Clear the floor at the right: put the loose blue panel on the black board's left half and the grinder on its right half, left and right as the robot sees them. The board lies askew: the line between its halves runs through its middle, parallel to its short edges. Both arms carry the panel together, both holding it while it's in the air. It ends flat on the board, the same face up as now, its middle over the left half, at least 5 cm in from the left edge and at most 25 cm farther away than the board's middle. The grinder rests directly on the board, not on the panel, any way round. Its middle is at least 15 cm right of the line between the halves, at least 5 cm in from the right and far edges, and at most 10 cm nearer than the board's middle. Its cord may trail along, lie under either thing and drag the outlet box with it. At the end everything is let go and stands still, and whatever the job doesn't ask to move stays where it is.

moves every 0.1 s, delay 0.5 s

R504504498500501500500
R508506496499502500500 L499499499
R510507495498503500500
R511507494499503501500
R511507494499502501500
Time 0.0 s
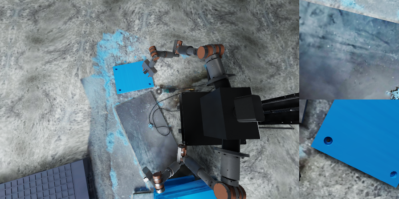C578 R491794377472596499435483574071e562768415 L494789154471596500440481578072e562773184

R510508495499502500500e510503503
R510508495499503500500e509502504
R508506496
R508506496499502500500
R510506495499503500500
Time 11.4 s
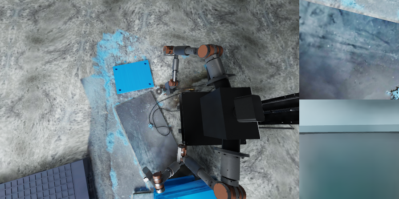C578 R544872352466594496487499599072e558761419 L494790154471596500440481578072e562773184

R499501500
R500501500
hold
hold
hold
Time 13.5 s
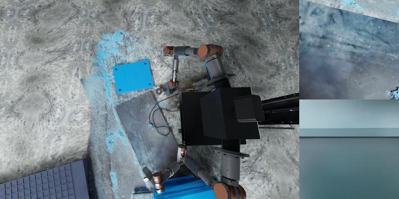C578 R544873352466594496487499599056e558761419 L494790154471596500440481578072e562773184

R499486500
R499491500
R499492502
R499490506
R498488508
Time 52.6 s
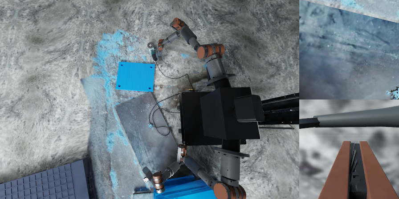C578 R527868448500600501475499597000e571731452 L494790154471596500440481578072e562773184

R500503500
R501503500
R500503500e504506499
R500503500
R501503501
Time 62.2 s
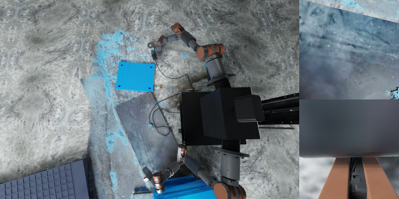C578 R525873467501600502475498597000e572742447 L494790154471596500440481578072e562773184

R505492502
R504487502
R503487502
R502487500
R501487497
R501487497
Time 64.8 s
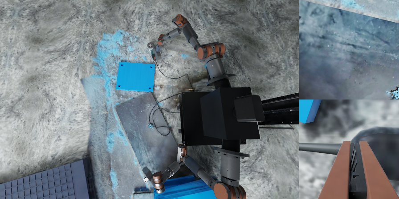C578 R515858454487599496463499593000e574727455 L494790154471596500440481578072e562773184

R496499496499498501500
R495499496499499502500
R496499497
R497499497500499501500
R497499498
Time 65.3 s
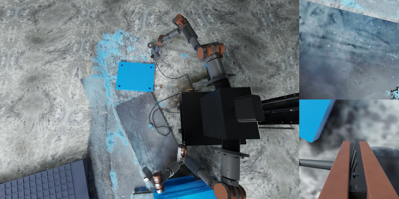C578 R512858452483598495461498592000e574727455 L494790154471596500440481578072e562773184

R498500498500499501500
R497500498
R498500498
R497499498500499501500
R497499499
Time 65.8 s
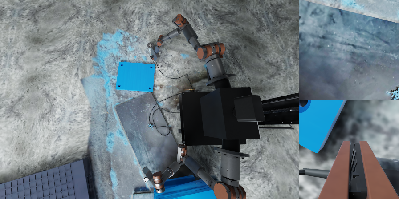C578 R510857450481598494459498591000e574727455 L494790154471596500440481578072e562773184

R499500499
R499500499499500501500
R498500499e504504500
R498500499
R499500499500499500500
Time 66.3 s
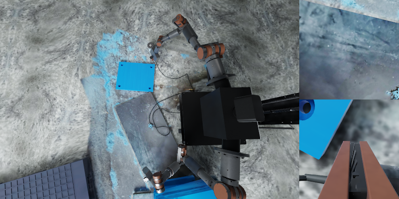C578 R508857449480598493458497591000e574728455 L494790154471596500440481578072e562773184

R499500499
R498499499
R498499499500499501500
R498500499
hold
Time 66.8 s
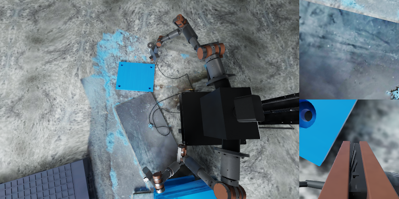C578 R507857448479597492457498590000e575729455 L494790154471596500440481578072e562773184

hold
hold
hold
hold
R501506499
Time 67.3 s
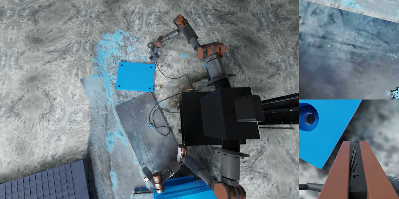C578 R506857447478597492456498590000e575729455 L494790154471596500440481578072e562773184

R501512500
R501513500
R501512499
R501511499
R501509499
R501508499
R500506500
R499506500
R500506499
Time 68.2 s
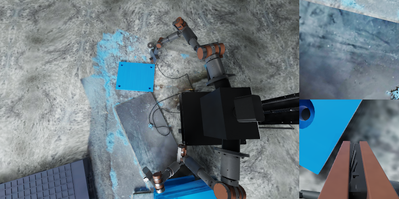C578 R507863447478597492456498590000e575735452 L494790154471596500440481578072e562773184

R500506499
R500505500
R500505500
R499505500
R499504500
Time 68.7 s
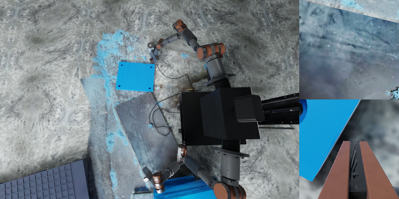C578 R507867447478597492456498590000e575739450 L494790154471596500440481578072e562773184

R500503499
R500503499
R500503500
R500502500
R500502500
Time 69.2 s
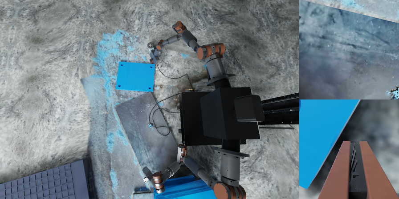C578 R507869447478597492456498590000e575741449 L494790154471596500440481578072e562773184

R499502500
R500502500
R500502500
R500503500
R500503500
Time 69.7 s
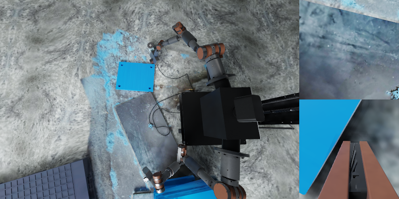C578 R507871447478597492456498590000e575743448 L494790154471596500440481578072e562773184

R499502500
R500502500
R500502500
R500502500
hold
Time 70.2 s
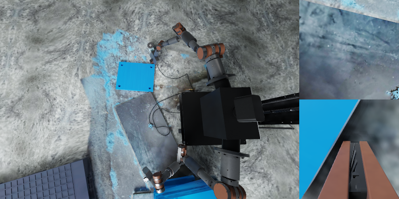C578 R507872447478597492456498590000e575744447 L494790154471596500440481578072e562773184

hold
hold
hold
R499500497
R499500494
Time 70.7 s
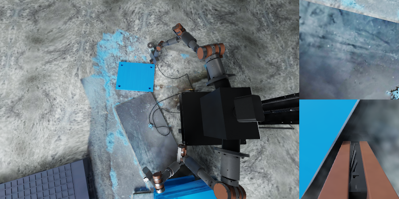C578 R507873447478597492456498590000e575745446 L494790154471596500440481578072e562773184

R500500495
R500500496
R500500495
R500500495
R499500495
R499500495
R499500495
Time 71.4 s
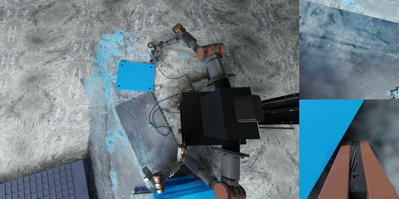C578 R507873447478597493456497590000e575745446 L494790154471596500440481578072e562773184

R500500495
R500500494
R500500494
R499500494
R499500494
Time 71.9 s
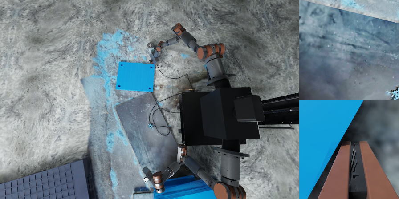C578 R507873447478597494457496590000e575744446 L494790154471596500440481578072e562773184

R500500493
R500500493
R499500492
R500500491
R500500490
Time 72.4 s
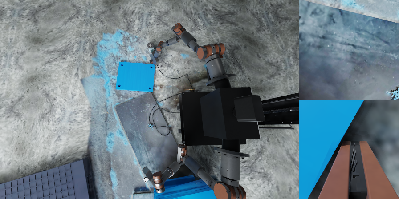C578 R507873447478597495457495590000e574744447 L494790154471596500440481578072e562773184

R499500490
R499500490
R500500490
R500500490
R500500490
R500500490
R499500489
R500500489
R500500490
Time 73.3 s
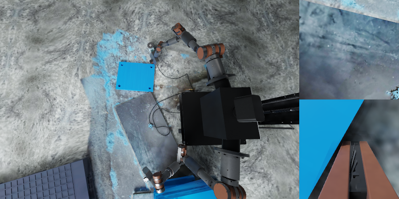C578 R507873447478597495457495590000e574744447 L494790154471596500440481578072e562773184

R499500490
R499500490
R500500490
R500500490
R500500490
R500500493
R500500496
R500500499
R500500501
R501501498
R503501497
R504500497
R504500497
R503500497
R503500496
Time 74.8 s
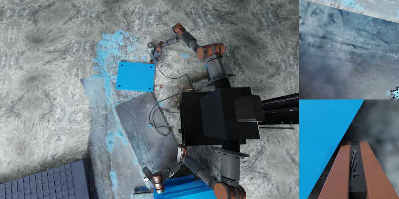C578 R507873447478597494457496590000e575744447 L494790154471596500440481578072e562773184

R503500497
R504500497
R502500496
R502500497
R502500497
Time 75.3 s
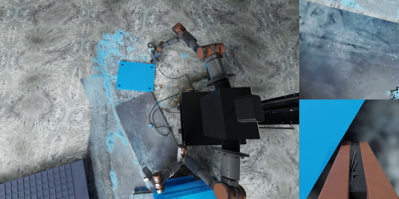C578 R509873447478597494457496590000e576743447 L494790154471596500440481578072e562773184

R502500497
R502500497
R502501496
R502501496
R502500497
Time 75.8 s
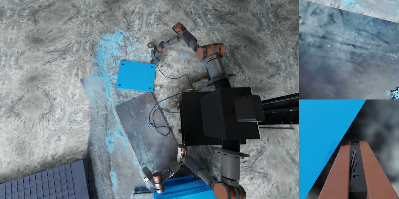C578 R511873446478597494457496590000e576742448 L494790154471596500440481578072e562773184

R503500497
R503500497
R502500497
R502500496
R502500496
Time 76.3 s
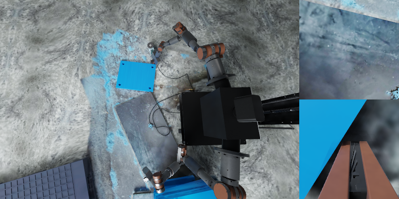C578 R511873446478597494457496590000e577742448 L494790154471596500440481578072e562773184

R501500497
R500500497
R500500497
R500500497
R500500497
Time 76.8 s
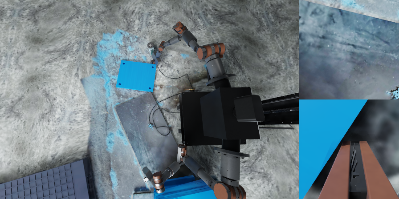C578 R513873446478597494457496590000e577742449 L494790154471596500440481578072e562773184

R500500496
R500500496
R500501497
R500501497
R500500497
R500500497
R500500497
R500500497
R500500495
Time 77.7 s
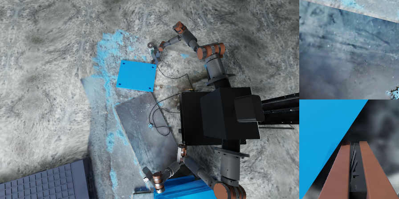C578 R513873446478597494456496590000e577741449 L494790154471596500440481578072e562773184

R499500494
R499500494
R500500493
R499500493
R499500493
R499500492
R499500491
R499500491
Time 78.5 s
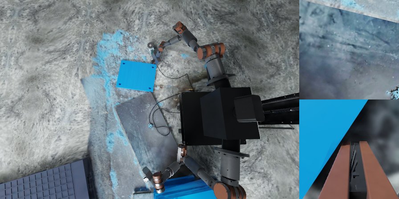C578 R513873446478597495457495590000e577741449 L494790154471596500440481578072e562773184

R499500489
R499500489
R499500488
R499501487
R499500487
R499500487
R499500487
R499501487
R499500487
R498500486
R499500487
R499500487
R499500487
R498500487
